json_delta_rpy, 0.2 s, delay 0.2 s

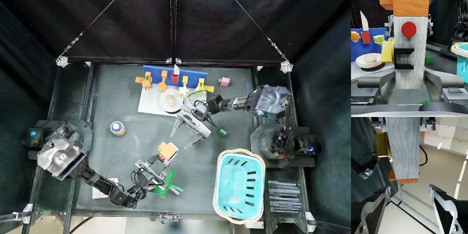R -27 -35 217, -74 57 37, -60 -80 4, 61. L -80 13 129, 76 -65 -7, -65 -76 2, 40. Camera -192 -20 1043, 30 0 -95, 3 -100 1

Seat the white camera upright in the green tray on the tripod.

{"right": {"position": {"x": -0.7, "y": -18.7, "z": 5.7}, "rotation": {"roll": -13.2, "pitch": -2.0, "yaw": 5.9}, "grip": 1.00}, "left": {"position": {"x": -12.7, "y": 26.7, "z": 10.3}, "rotation": {"roll": 10.4, "pitch": -5.0, "yaw": -7.5}, "grip": 0.00}}
